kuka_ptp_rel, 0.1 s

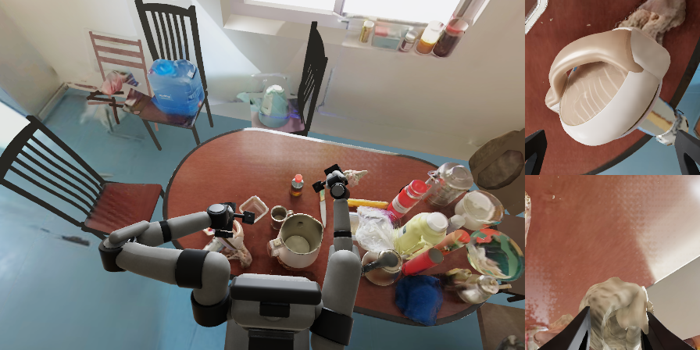R joints -8 13 1 -98 -105 -22 -73, 592 -290 125, 45 -35 -82, 84 49 25, 33. L joints -55 73 -75 -141 -6 58 -58, 303 184 204, -1 1 -100, -100 -1 1, 89. Camera -95 16 1287, 51 3 -86, 6 -100 -1

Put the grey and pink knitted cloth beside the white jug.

R: PTP_REL {A1 -0.05, A2 0.02, A3 0.01, A4 0.08, A5 0.01, A6 -0.04, A7 0.02}
R: GRIP(28.0)
